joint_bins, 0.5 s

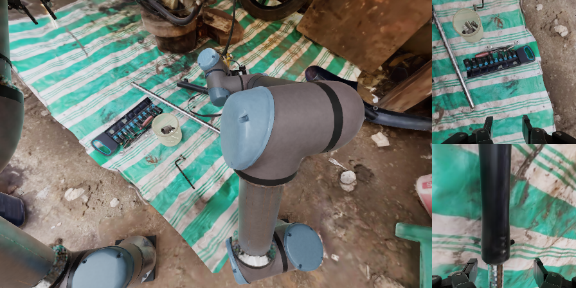R joints 95 -58 97 -138 -123 -237, 657 -210 77, 16 -54 -83, 83 -37 41, 72. L joints 90 -65 42 -67 -90 -29, 640 400 451, 1 1 -100, -50 86 0, 40. Camera 82 11 766, 41 -11 -91, -11 -99 7

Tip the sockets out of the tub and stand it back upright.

91 88 132 165 163 131 182 128 128 128 128 128 128 117
